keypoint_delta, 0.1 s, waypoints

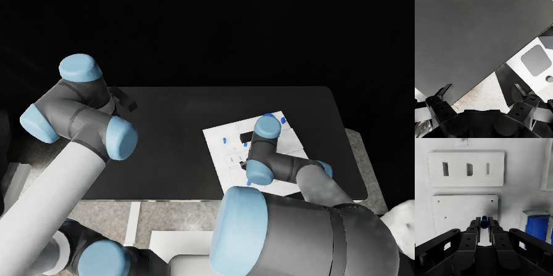R 170 888 427, 0 100 0, 96 0 28, 12. L -284 654 407, -2 100 -4, 75 -1 -66, 85. Camera 942, -1 84 54, 100 1 0

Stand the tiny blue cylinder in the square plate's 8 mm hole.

R500504499511499502489499495 L500500500
